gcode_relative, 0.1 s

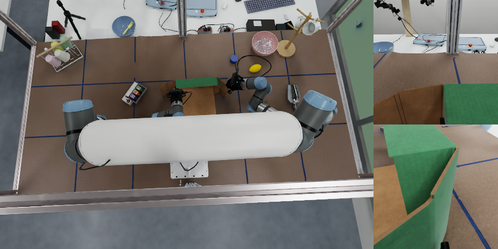R 497 -274 91, 26 66 -70, 94 -34 3, 0. L 471 66 160, 86 2 -50, 2 -100 -1, 4. Camera -148 13 1628, 24 0 -97, -5 -100 -1

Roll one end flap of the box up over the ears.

T1 G91 G1 X-3.6 Y5.8 Z0.6 A0.2 B-0.2 C-4.9 S0.1
T2 G91 G1 X0.0 Y0.0 Z0.0 A0.0 B0.0 C0.0 S0.2
